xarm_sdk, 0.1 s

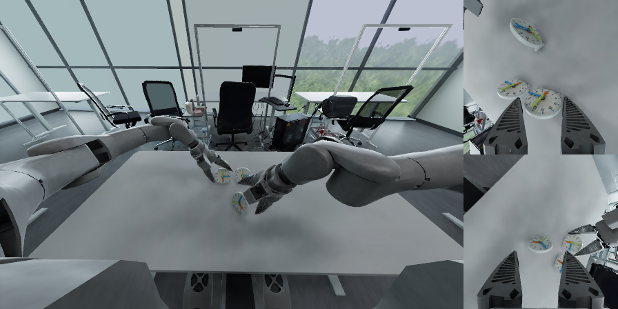R 218 -42 121, 37 31 -88, 73 48 48, 119. L 413 81 48, 7 -48 -87, -23 84 -49, 108. Base. Camera -115 25 576, 81 0 -59, 0 -100 0
right.set_servo_cartesian([218.1, -42.2, 121.4, 151.5, -2.7, 124.9])
right.set_gripper_position(845)
left.set_servo_cartesian([412.6, 81.0, 48.5, -150.9, -2.8, -166.2])
left.set_gripper_position(768)
base.move(0.0, 0.0, 0.0)

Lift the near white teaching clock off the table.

right.set_servo_cartesian([229.2, -33.4, 98.1, 151.1, -2.5, 124.4])
right.set_gripper_position(848)
left.set_servo_cartesian([412.7, 81.1, 48.5, -150.9, -2.8, -166.1])
left.set_gripper_position(793)
base.move(-0.1, 0.0, 0.0)
